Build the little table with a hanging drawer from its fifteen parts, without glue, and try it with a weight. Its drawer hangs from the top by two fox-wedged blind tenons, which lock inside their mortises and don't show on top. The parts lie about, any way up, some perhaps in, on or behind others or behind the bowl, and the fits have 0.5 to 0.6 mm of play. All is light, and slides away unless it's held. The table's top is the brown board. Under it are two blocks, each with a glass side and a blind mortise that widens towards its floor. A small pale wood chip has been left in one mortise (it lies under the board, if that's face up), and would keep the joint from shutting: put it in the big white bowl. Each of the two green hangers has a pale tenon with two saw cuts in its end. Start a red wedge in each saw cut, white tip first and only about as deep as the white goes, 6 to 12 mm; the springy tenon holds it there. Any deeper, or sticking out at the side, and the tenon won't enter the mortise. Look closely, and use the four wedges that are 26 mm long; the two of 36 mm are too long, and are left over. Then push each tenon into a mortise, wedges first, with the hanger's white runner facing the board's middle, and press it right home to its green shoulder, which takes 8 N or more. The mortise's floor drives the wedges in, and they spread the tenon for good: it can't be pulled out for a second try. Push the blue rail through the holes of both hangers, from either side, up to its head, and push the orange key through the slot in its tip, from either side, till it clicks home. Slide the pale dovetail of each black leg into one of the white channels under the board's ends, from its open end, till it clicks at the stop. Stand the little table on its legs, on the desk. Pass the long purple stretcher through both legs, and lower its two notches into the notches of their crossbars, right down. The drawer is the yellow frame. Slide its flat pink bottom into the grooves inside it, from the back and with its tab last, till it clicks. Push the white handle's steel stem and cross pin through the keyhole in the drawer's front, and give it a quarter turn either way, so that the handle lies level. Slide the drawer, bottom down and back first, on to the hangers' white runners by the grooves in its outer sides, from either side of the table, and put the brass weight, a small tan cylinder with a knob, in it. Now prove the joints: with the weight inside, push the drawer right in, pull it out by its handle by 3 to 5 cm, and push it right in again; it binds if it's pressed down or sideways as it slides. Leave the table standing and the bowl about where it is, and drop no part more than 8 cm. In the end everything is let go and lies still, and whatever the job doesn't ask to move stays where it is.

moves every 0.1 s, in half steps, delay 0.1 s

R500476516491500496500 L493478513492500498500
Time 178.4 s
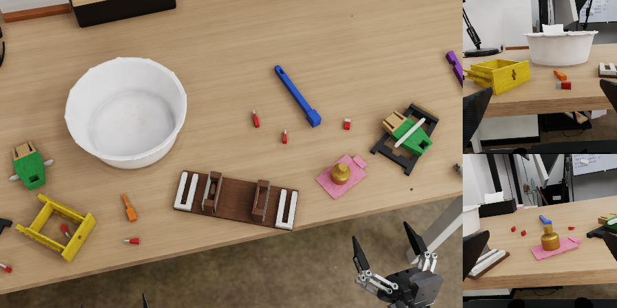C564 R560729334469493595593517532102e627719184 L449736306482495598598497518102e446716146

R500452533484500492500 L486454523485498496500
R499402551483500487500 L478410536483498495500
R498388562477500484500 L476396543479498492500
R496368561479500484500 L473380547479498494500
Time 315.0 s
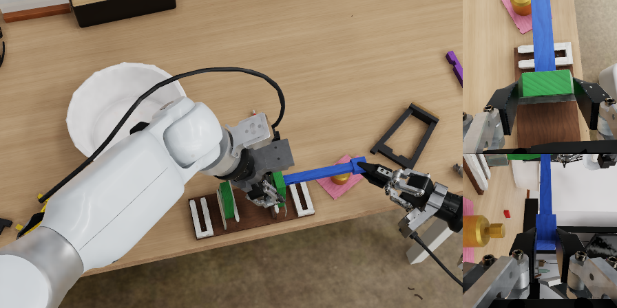C564 R552727359411500546500400500018e656672263 L522735351549586512523500403052e438637273

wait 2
R486500496
R473500493
R465500493
R465500493
R467500493
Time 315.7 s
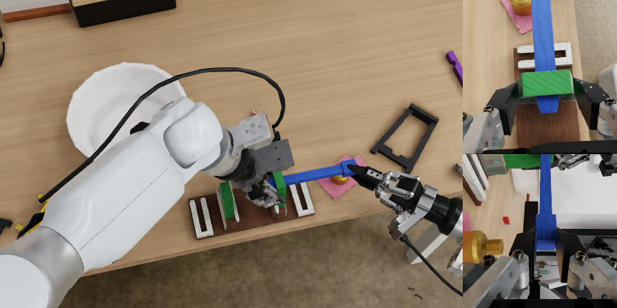C564 R547727358411500546500400500018e655673264 L522735351549586512523500403052e438637273

R467500493
R467500493
R467500491
R467500493
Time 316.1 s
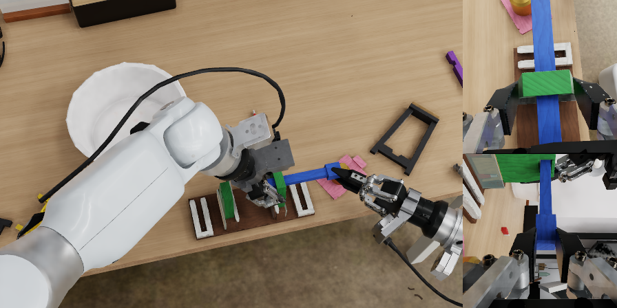C564 R540727356411500546500400500018e654674266 L522735351549586512523500403052e438637273

R467500493
R467500493
R467500493
R467500493
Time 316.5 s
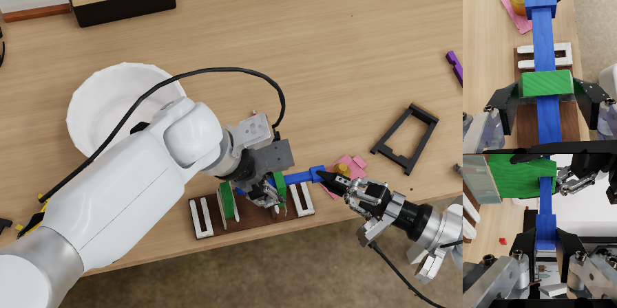C564 R533727355411500546500400500018e653676267 L522735351549586512523500403052e438637273

R467500493502498501490
R480500497
R484500498e496514499
R482500497e496514499
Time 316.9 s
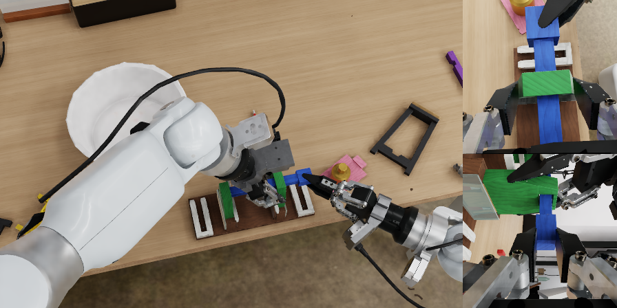C564 R528727354411499545501400499018e651678269 L522735351549586512523500403052e438637273

R478500496
R488500497
R492500498
R490500499
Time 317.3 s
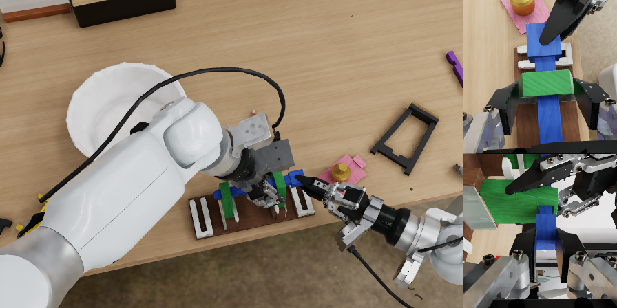C564 R525727353411499545501400499018e650680269 L522735351549586512523500403052e438637273

R484500498
R484500498
R488500499
R494500500
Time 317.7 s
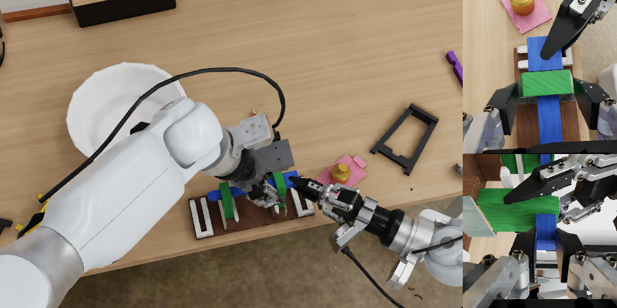C564 R522727352411499545501400499018e649680270 L522735351549586512523500403052e438637273

hold
hold
hold
R498500499500500500514 L501500498500500500514
R498500499500500500512 L501500498500500500514
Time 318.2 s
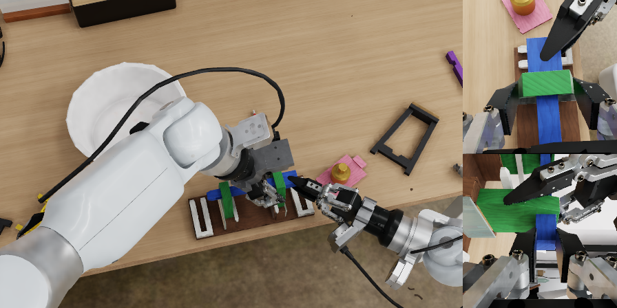C564 R522727352411499545501400499018e649681270 L522735351549586512523500403052e438637273

R498500499500500500510 L501500498500500500512
R505504503
R505504503
R506502502
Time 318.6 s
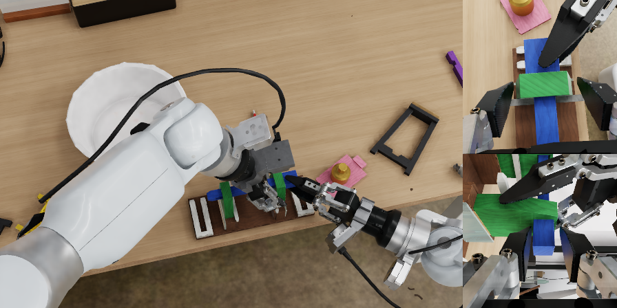C564 R521727352410499545501400499029e649680270 L522736351549586512523500403064e438637273

R504502501
R528502489 L486476498
R550502476 L472454495
R551506472 L470448496
R538504473 L476456496
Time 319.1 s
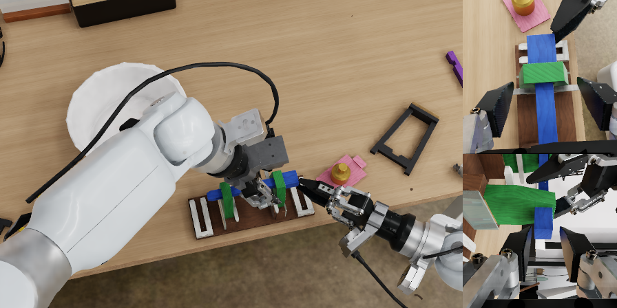C564 R528727350411499545501400499029e652678267 L519730351549586512523500403064e436634271

R519500482 L489478495
R506500493 L496494499
R497498495
R497500497
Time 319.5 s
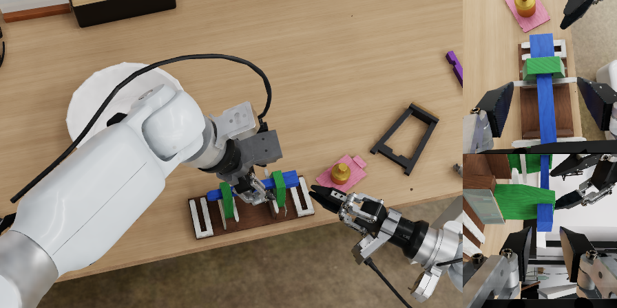C564 R531727348411499545501400499029e654676264 L517726350549586512523500403064e434631269

R497500497
hold
L496476499500496500463
L492452498501492498463
L478454498507480496473
L463474492509468496491
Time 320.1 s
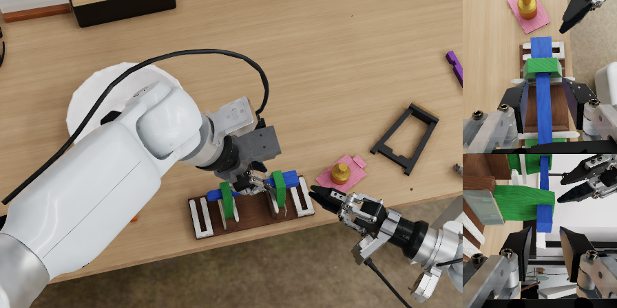C564 R531727347411499545501400499029e654676264 L515720350549586516529501404032e431629266

L458488479505464495500e444478444
L464486478507466496500e456472447
L458490481506466500500
L458492479505464497500
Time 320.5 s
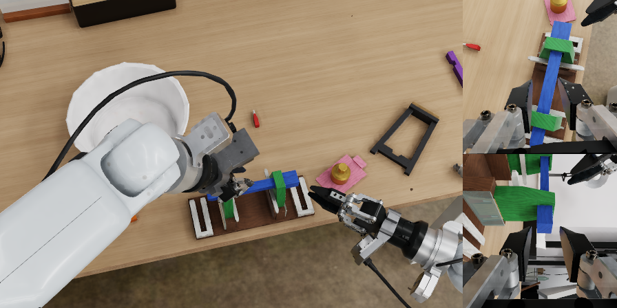C564 R531727347411499545501400499029e654676264 L506717349544583534554505416027e420626255

L461490482507464496500
L463490482509466496500e475478454
L464496480507466496500e484468460
L456500480507466498500
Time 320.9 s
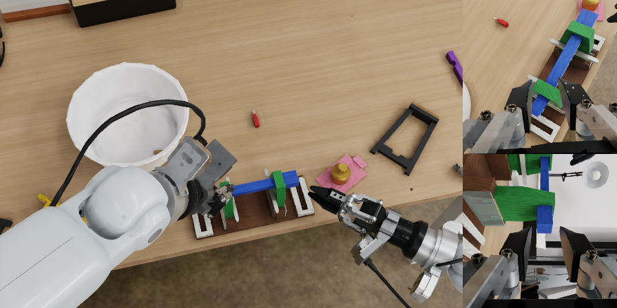C564 R531727347411499545501400499029e654676264 L497715347535579549575507434027e412626246

L455508482507464498500
L461510482507464496500
L464516480505466495500e490500483
L460522479505464495500e493502488
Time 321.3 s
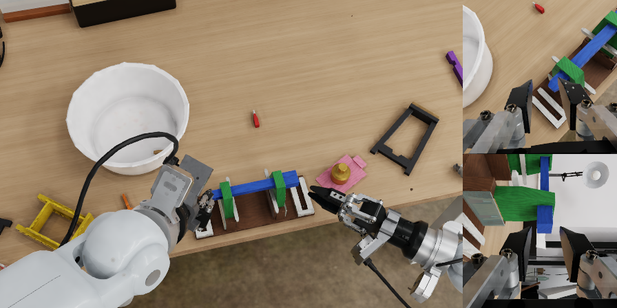C564 R531727347411499545501400499029e654676264 L487716344522575562590508458027e408626240

L457526482507464498500
L459534481505464497500
L460540479505464495500
L459544481507464496500
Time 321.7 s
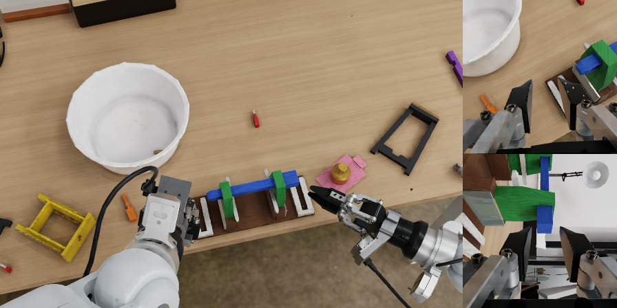C564 R531727347411499545501400499029e654676264 L477721342505571570599508485027e407628239

L458550479505464495500
L460550479503464495500e499550520
L459550481505464497500e500554523
L463548484505464495500
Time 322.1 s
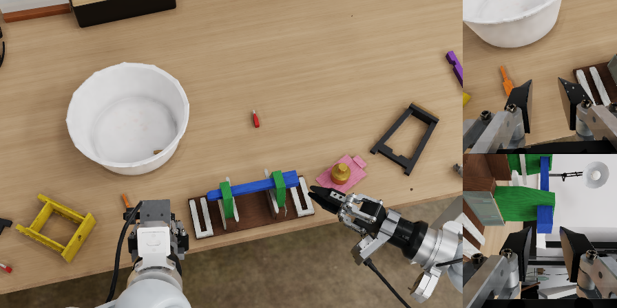C564 R531727347411499545501400499029e654676264 L467730339487567573599505513027e407636243

L465548483505466495500
L460544487507466498500
L467536491505474497500
L475530493502480499500
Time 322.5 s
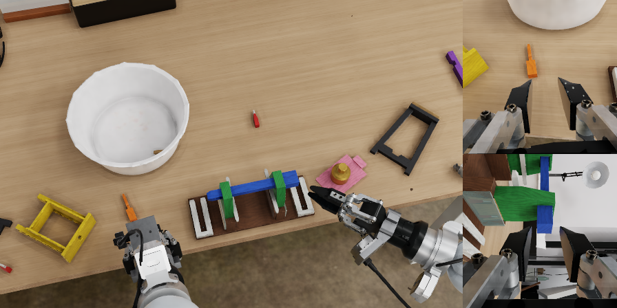C564 R531727347411499545501400499029e654676264 L459738336471564571593501537027e409645248

L484514498502488501500
L496504501
L495498503
L497498503
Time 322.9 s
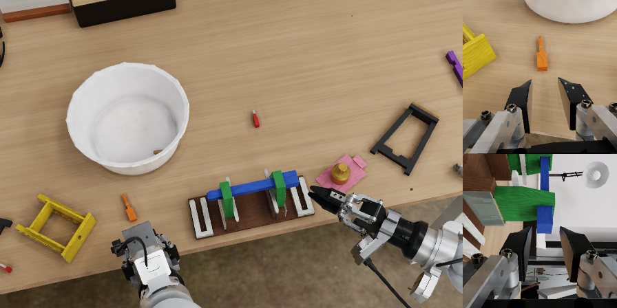C564 R531727347411499545501400499029e654676264 L457741335467564570590500543027e410648250

L497498503
L495498503
hold
L491514518
L482530537
L480536538
L479534532
L486524521
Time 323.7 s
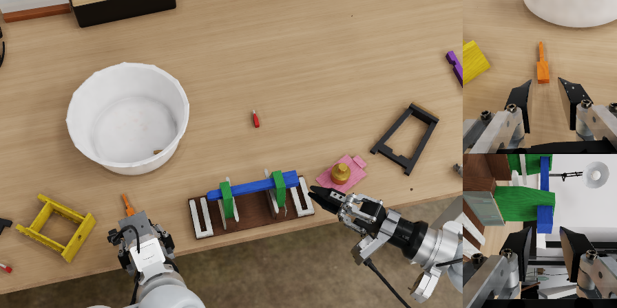C564 R531727347411499545501400499029e654676264 L454746341467563570590500543027e411650252

L491516512
L498510506
L500506500
L502504499498500499473
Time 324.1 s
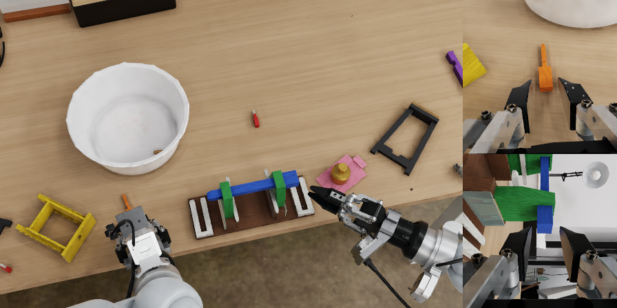C564 R531727347411499545501400499029e654676264 L452748344466563570590500544027e412651253

L502504499498500499473
L502502501500500500484
L500502500500500500489
L500500500500500500489
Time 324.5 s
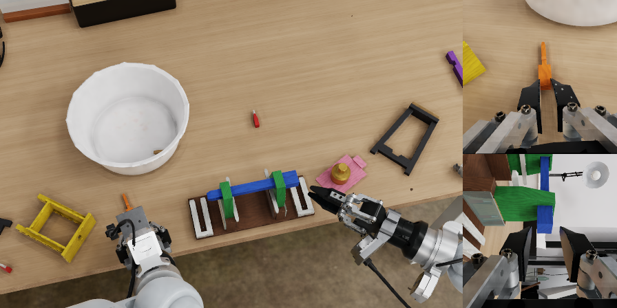C564 R531727347411499545501400499029e654676264 L452749344466564569590500544012e411651252

L500500500500500500489
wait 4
R506500502482496499540 L502470499501500496490
R512500503465492499540 L505438497
R522486512454490500529 L529432483511502474490
R523486514444488500510 L552446466517506451490e435516400
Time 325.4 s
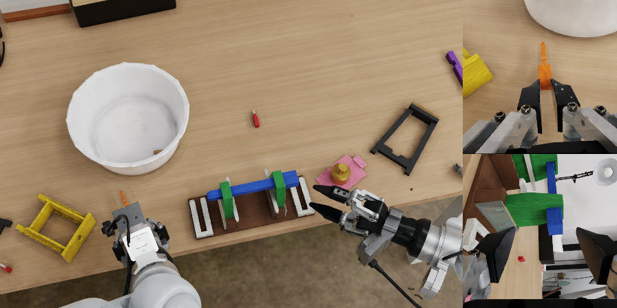C564 R532729346409508540500402520064e655674264 L453742343469564571590495544012e409649248

R524486519442488499500 L555464450517506442490e432538381
R523486523444488500500 L558466451519506443490
R513492522443488497500 L560472454517506442490
R504496524443488497500 L561474458517504442490
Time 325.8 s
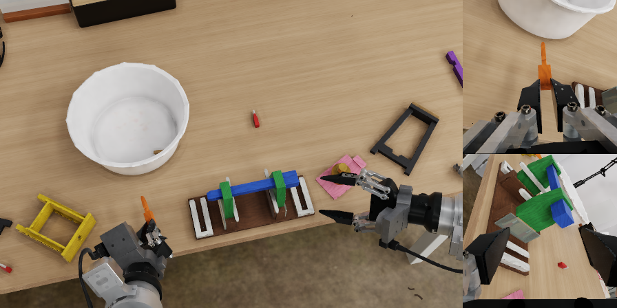C564 R535729346405523522496422562069e655670266 L465733335499560580581454536012e397655227

R493498525442486499500e464520550 L559478466519504443490
R490504528440488499500e454532556 L560484470517506442490e489548431
R482506530442490499500 L556492477517504444490e496552451
R480516528443488497500 L557494486517504444490
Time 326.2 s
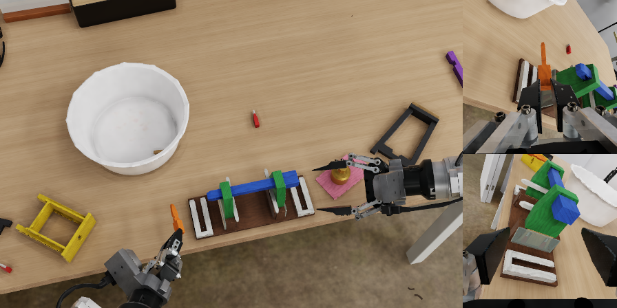C564 R532730348404529499487458590069e647673276 L478728330525542587555420523012e394663212

R479506532451490497500 L556500492514504446490
R483504533459494498500 L556502498516504446490
R491502527469496498500e450524534 L549504501514504454490e518574509
R494500521477498500500e460520527 L541510501510502461490e520574503
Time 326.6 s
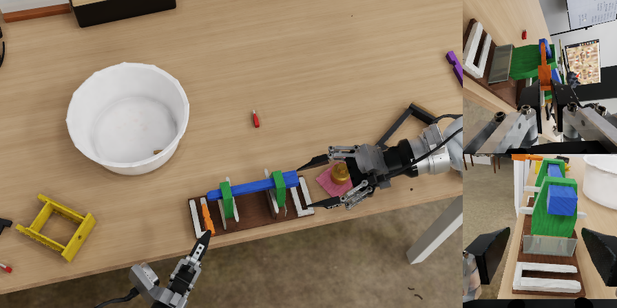C564 R527733350406527481478493597069e634679288 L491725328541517590519402510012e395673212

R500500516487502501500 L528506503508500469490
R502506507 L525506500506502477490
R503502503 L508502502503500488490
R503500503 Le504512493
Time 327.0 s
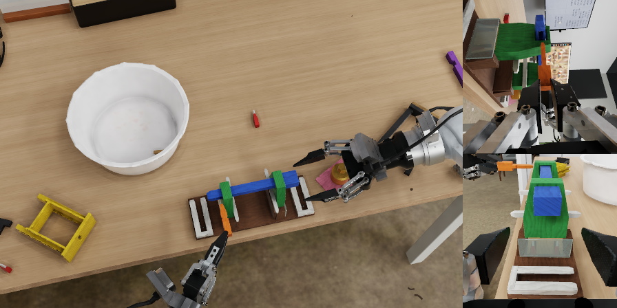C564 R527733352406525478478500598069e630681291 L497726329544503590498400504012e399684213

R504500501 Le500506492
hold
hold
hold
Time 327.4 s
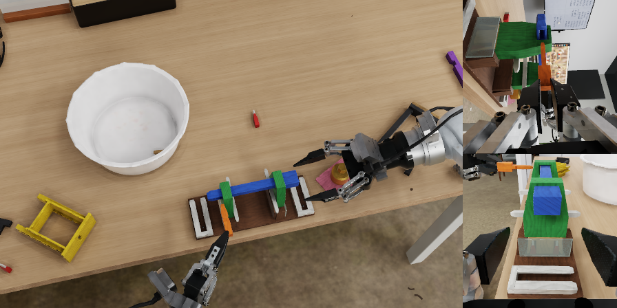C564 R527733353406525479478501598069e630681291 L497726329544502590498400504012e399685213

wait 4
R478506496
R456510493
R448512484
R455512482
R473510487
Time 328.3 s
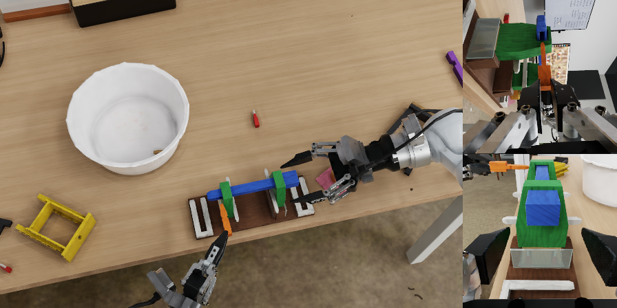C564 R520734352405525479479500598069e628681292 L497726329544502590498400504012e399685213

R482508491
R489506495
R493504496
R497504497499498502460
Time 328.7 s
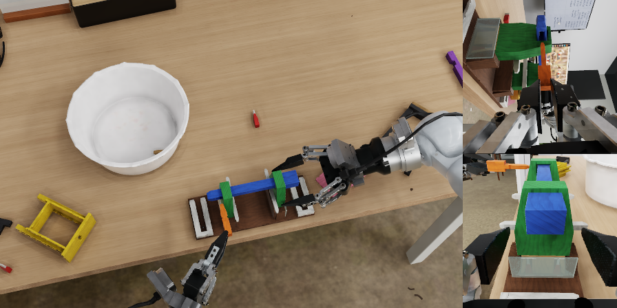C564 R517735351406525479478500598069e627682292 L497726329544502590498400504012e399685213

R497504495499498502460
R497504497499500502460
R498502499500500500460
R498502499500500500460
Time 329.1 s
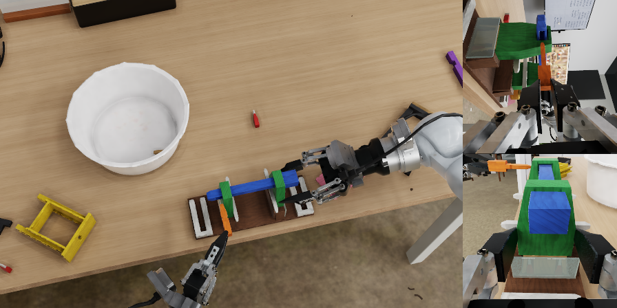C564 R517735351405525478478500597052e627682292 L497726329544502590498400504012e399685213

R500502500500500500460
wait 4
L496502507502500501490
L492502514504502501490
L494500513
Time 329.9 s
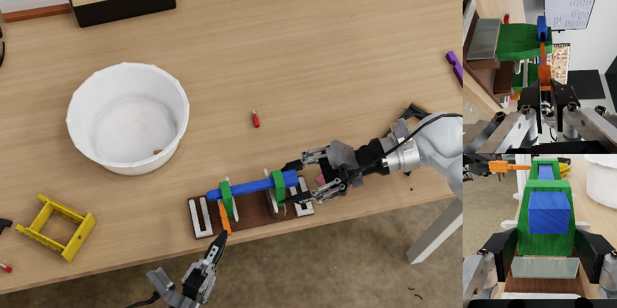C564 R517735351405524478478500597052e627682292 L496727329544502590498400503012e399686213

L496498509e504514491
L501496504e504516491
hold
hold
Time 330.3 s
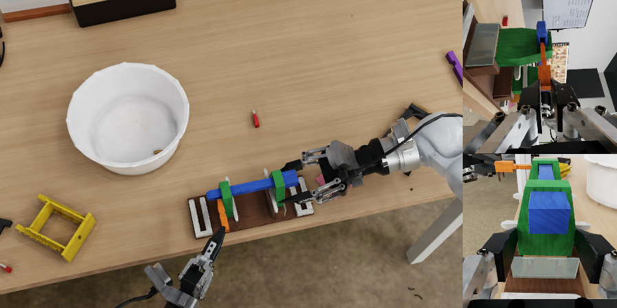C564 R517735351405524478478500597052e627682292 L495726331545501589498400502012e400687212

hold
hold
L500500506
L499500512
L497500512
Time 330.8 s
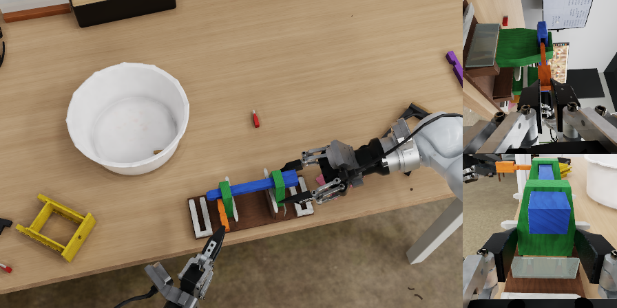C564 R517735351405524478478500597052e627682292 L496727331545501589498400502012e400687212

L494498513502498501490e505514495
L496498515e506518493
L497500512
L498500506
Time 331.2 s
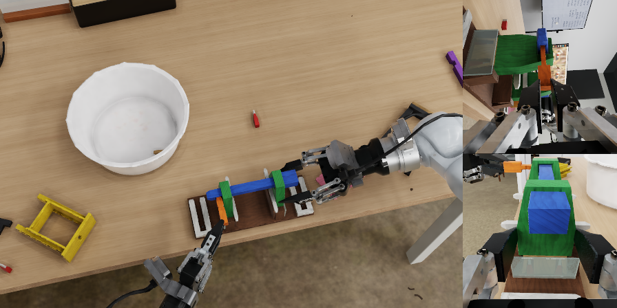C564 R517735351405524478478500597052e627682292 L495726334544501590499400501012e401689211

hold
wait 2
L497500510
L495500517
L492500521
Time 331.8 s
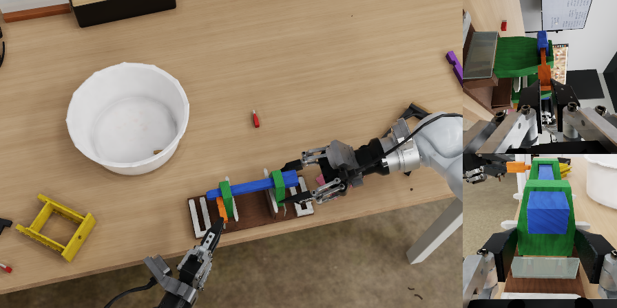C564 R517735351405524478478500597052e627682292 L495726335544501590498400501012e401690212

L494500513
L497500512e506514491
L496500514e506518491
L494500515
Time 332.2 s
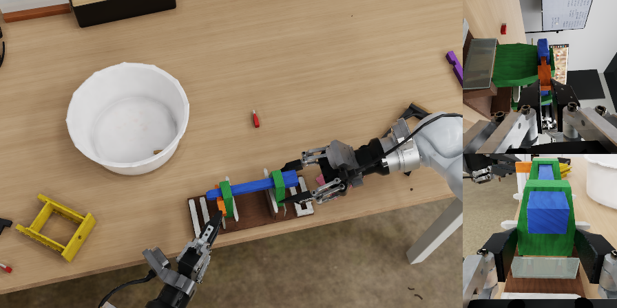C564 R517735351405524478478500597052e627682292 L494726338544501590499400501012e402691212

L494500515
L497500510
L497500505
Le502506494
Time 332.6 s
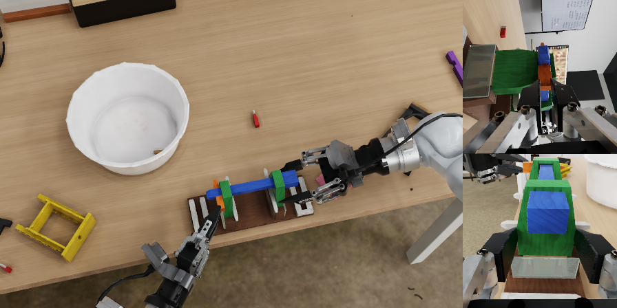C564 R517735351405524478478500597052e627682292 L494726340544500590498400501012e402693212

Le502506494
hold
hold
hold
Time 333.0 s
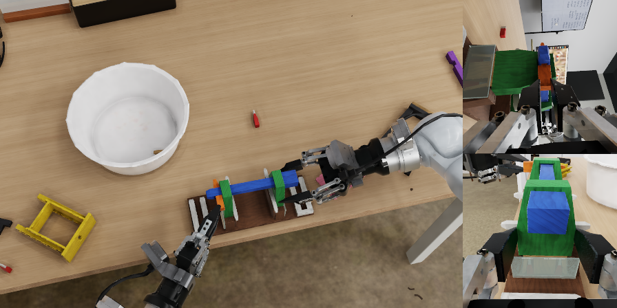C564 R517735351405524478478500597052e627682292 L493726340544500590498400501012e403693212

R501500498500500500514 L498500499500500500514
R501500498500500500514 L498500499500500500512
R501500498500500500512 L500500500500500500509
R499492502
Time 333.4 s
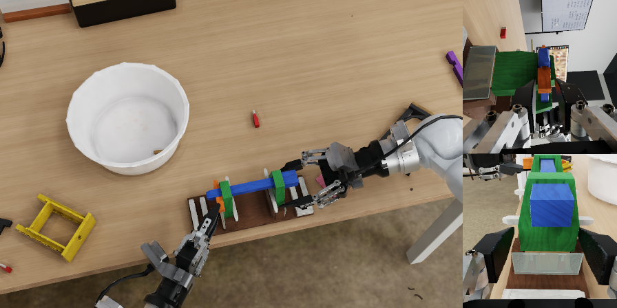C564 R517737350406525478478501597063e627683292 L493726341544501590498400501022e402693212

R499490504
R499492504
R499494502
R525488509 L490500477
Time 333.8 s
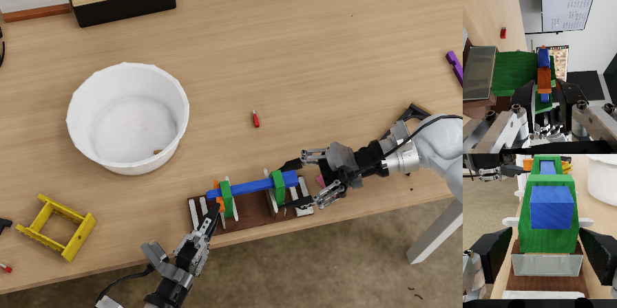C564 R517736350406525478478500597065e627683292 L493726341544501590498400501022e402693211

R550482513 L478500451
R558482522 L477500446
R548482521 L484500452
R523488514 L495498474e497496472
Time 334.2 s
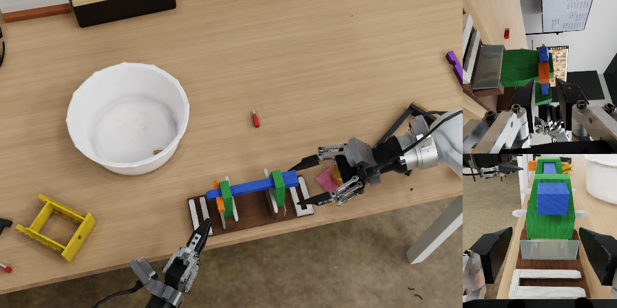C564 R525734351406524478477501597065e629682291 L489727333544501590499400501022e400690205

R508492510 L501500490e502506486
R501494504 L502496499
R501494504 L504496499
R501494504 L504496499
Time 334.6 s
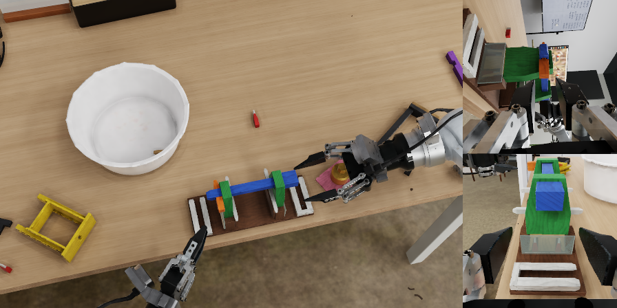C564 R527734352406524478478501597065e630681291 L488727331544501590499400501022e399689202

R501494504 L504496499
R501496504
hold
hold
hold
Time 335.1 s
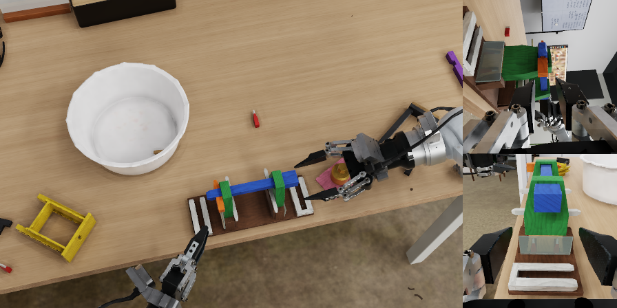C564 R527733353405525478478500597065e630680290 L488726330544501590498400501022e399689202

hold
R521488508500506492466
R542476515501512482466
R567464520503518472476
R575460520504520468493
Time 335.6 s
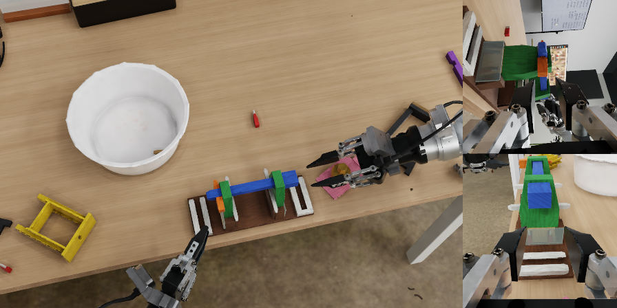C564 R534730356407534485485502599035e636675287 L488726330544501590498400501022e399689202

R578480518504520468500
R572502517504518468500
R561520512503516472500
R552522514504514478500
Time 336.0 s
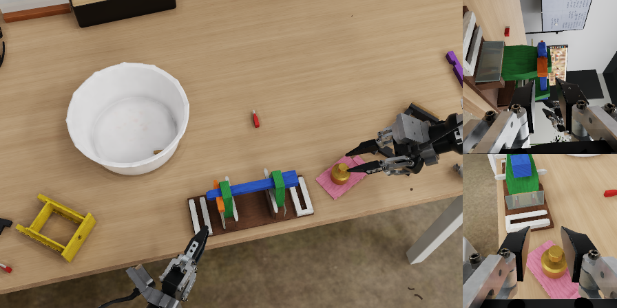C564 R550729361416555500501501600031e646666280 L488726330544501590498400501022e399689202

R540524506500510484500
R530518506499508487500
R514510502500502492500
R502504499
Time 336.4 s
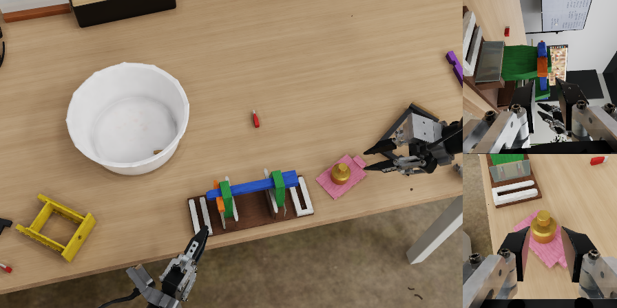C564 R558733364423564506508500600031e649663277 L488726330544501590498400501022e399689202

Re501510496
R499504498e503510497
R498510493
R500514492
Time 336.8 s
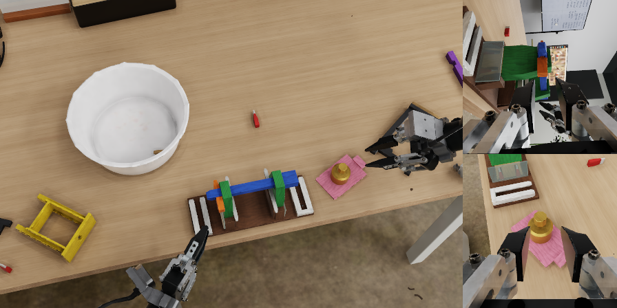C564 R558732364424564507508499600031e649664276 L488726330544501590498400501022e399689202

R499506496
R499504496
hold
hold
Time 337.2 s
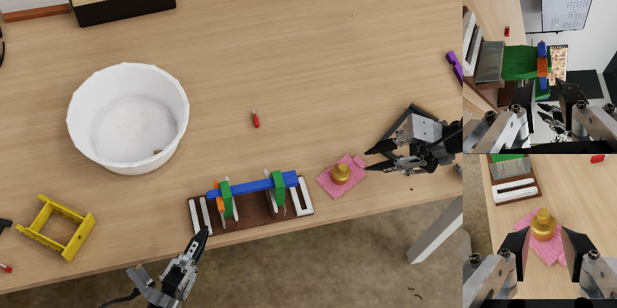C564 R558733364424564506508499600031e649664276 L488726330544501590498400501022e399689202

hold
R483516502
R462532502499502502500
R457536499
